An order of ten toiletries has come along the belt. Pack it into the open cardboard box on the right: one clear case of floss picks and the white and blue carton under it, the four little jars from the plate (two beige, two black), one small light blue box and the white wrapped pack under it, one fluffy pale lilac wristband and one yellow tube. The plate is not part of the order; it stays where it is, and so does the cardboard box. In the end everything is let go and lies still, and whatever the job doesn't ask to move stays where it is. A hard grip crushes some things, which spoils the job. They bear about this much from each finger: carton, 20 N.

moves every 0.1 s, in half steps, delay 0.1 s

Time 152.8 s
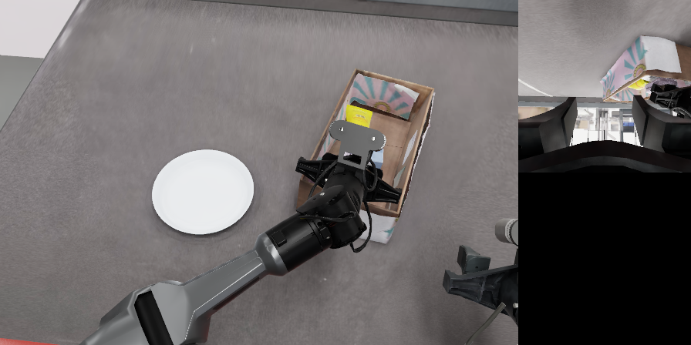C554 R571633313509561579401501510064 L537654365529557577407497537044

L519482494501508492500
L520480496501508490500
L518474496503508490500
L518472496503508490521
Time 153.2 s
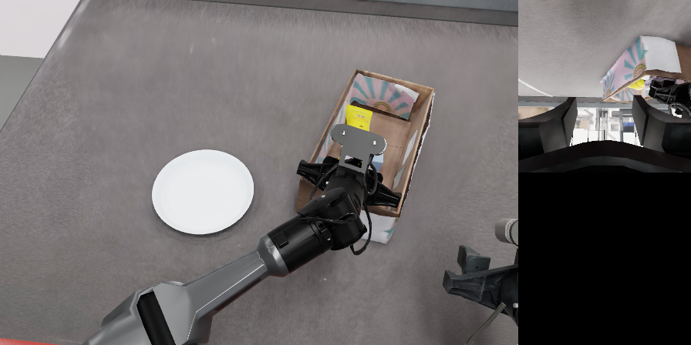C554 R571633313509561579401501510064 L537656364529558576408496538044

L518472496503508490521
L518472496503506490511
L518472496503506490500
L518470496503506490500
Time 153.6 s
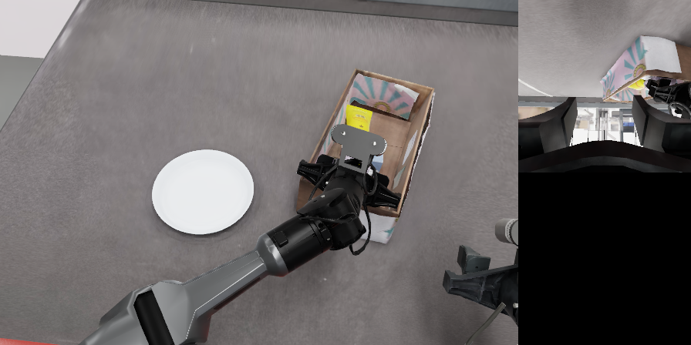C554 R571633313509561579401501510064 L537657364530558576408496539064

L515472494501506490500
L512476497501504492500
L508484497501502494500
L504486500
